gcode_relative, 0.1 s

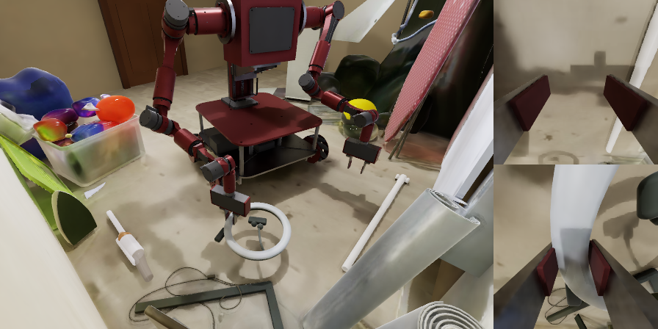R 455 -394 113, 0 1 -100, 86 52 0, 30. L 503 304 158, 1 0 -100, 95 30 1, 61. Base. Camera 1095 -690 873, -71 41 -56, 50 87 0

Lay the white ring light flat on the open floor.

T1 G91 G1 X-5.6 Y3.6 Z-1.0 A0.0 B0.0 C5.3 S0.0
T2 G91 G1 X0.0 Y0.0 Z0.0 A0.0 B0.0 C0.0 S59.4
M100 (base) -0.3 -0.1 0.0
